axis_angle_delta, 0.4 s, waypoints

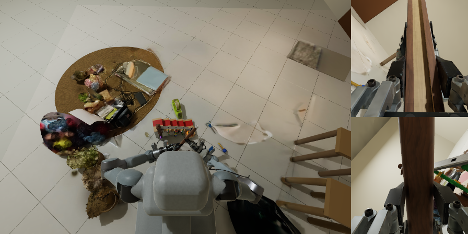R 331 -75 333, 54 79 29, 57 -9 -81, 34. L 296 -44 304, 28 -91 30, -58 8 81, 33. Camera 27 25 1453, 41 -1 -91, 0 -100 2

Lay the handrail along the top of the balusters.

right position: 0.0 -0.1 0.0; rotation: 0.63 -0.74 -0.24 0.7; gripper: 0.0
left position: 0.0 0.0 -0.1; rotation: 1.00 -0.02 0.06 0.1; gripper: 4.6
